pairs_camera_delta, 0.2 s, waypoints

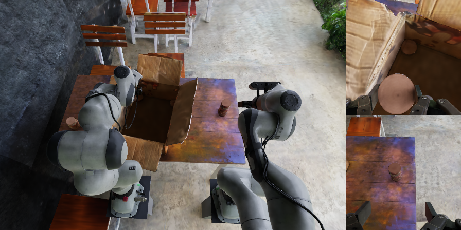R 382 -49 993, 3 -1 100, 100 0 -3, 87. L -250 -114 1223, -6 21 98, 99 -14 10, 60. Camera 1242, 0 -49 -87

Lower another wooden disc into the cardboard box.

L: position x=+29 y=-3 z=+31 rotation rx=+0.1 ry=+1.6 rz=+1.6 grip=-20
